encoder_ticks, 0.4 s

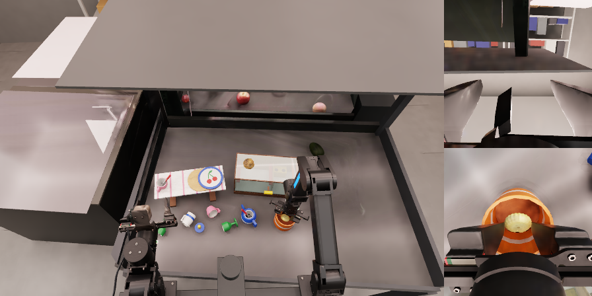R joints 0 154 67 -2 -1 30, 326 -250 57, 0 0 -100, 50 86 0, 41. L joints 0 2 0 -2 -2 -1, 245 260 455, 99 5 -11, -5 100 -3, 84. Camera -84 30 1219, 57 0 -82, -3 -100 -2
2044,3803,2807,2030,2035,2393,41,2053,2069,2047,2022,2031,2031,84

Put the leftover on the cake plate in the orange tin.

2045,3807,2806,2035,2035,2389,56,2053,2069,2047,2022,2031,2031,84
